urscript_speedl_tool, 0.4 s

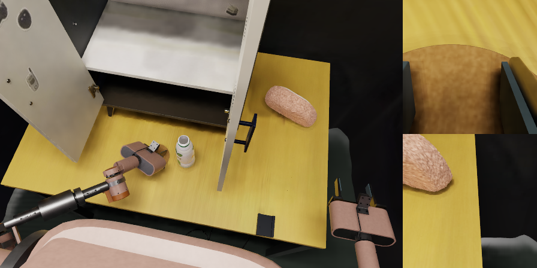R 430 855 227, 19 36 91, 98 -3 -20, 78. L -159 1113 438, 39 75 53, 81 0 -59, 31. Camera 1132, 0 91 42, 100 0 0

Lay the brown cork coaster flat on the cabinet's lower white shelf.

speedl(in_tool([0.000, 0.000, 0.000, 0.00, 0.00, 0.00]), a=5) # right
rq_move(2) # right
speedl(in_tool([-0.050, 0.014, -0.050, 0.00, 0.00, 0.00]), a=5) # left
rq_move(156) # left
